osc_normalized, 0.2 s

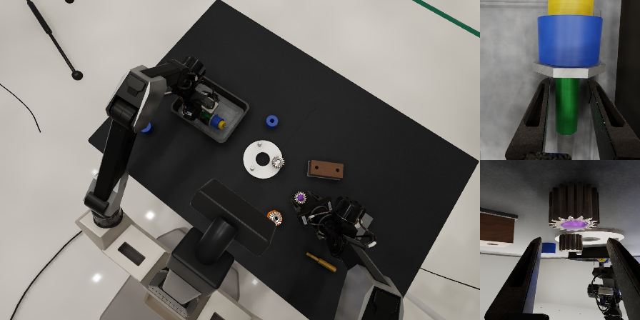R 373 -156 50, 29 57 -77, -90 44 -1, 59. L 419 276 20, 2 -53 -85, -100 -3 0, 31. Camera 208 -21 855, 18 13 -98, 59 -80 0

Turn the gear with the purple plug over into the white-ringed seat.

[0.000, 0.000, 0.000, 0.000, 0.000, 0.000, -0.22, -0.008, -0.001, -0.003, -0.002, 0.011, 0.001, 0.31]
